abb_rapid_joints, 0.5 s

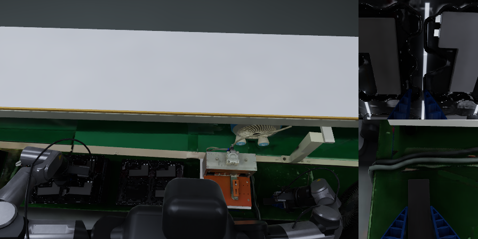R joints -19 -78 57 -51 43 -66 -51, 196 -477 35, -3 47 -88, 100 6 -1, 31. L joints -89 116 -108 -108 -76 -60 -7, 232 496 223, -1 0 -100, -100 -3 1, 17. Camera 8 10 1363, 42 1 -91, 5 -100 1
T_ROB_R: MoveAbsJ [-19.1,-78.4,56.7,-51.1,42.6,-65.6,-51.3], vmax, fine, tool0;
T_ROB_R: g_MoveTo 31.4;
T_ROB_L: MoveAbsJ [-88.6,115.7,-108.5,-108.4,-76.1,-60.0,-7.3], vmax, fine, tool0;
T_ROB_L: g_MoveTo 16.7;

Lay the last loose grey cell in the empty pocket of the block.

T_ROB_R: MoveAbsJ [-19.7,-99.5,54.7,-78.4,39.6,-68.0,-37.4], vmax, fine, tool0;
T_ROB_R: g_MoveTo 26.1;
T_ROB_L: g_MoveTo 0.0;
